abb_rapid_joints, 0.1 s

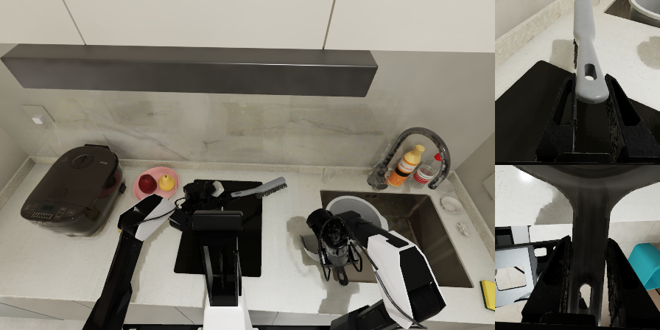R joints 20 75 -54 60 -21 19, 174 -339 192, -4 -29 -96, 5 -96 29, 26. L joints -28 128 -67 -58 -32 18, 459 -10 139, 45 -87 -19, -89 -46 0, 21. Camera -80 -65 989, 63 1 -77, 1 -100 0
T_ROB_R: MoveAbsJ [20.5,74.6,-54.1,60.0,-21.2,18.8], vmax, fine, tool0;
T_ROB_R: g_MoveTo 26.4;
T_ROB_L: MoveAbsJ [-27.9,128.2,-67.4,-58.4,-32.2,18.0], vmax, fine, tool0;
T_ROB_L: g_MoveTo 21.4;

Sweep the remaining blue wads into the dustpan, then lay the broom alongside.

T_ROB_R: MoveAbsJ [33.7,77.3,-52.5,59.1,-22.8,37.5], vmax, fine, tool0;
T_ROB_R: g_MoveTo 0.0;
T_ROB_L: g_MoveTo 0.0;
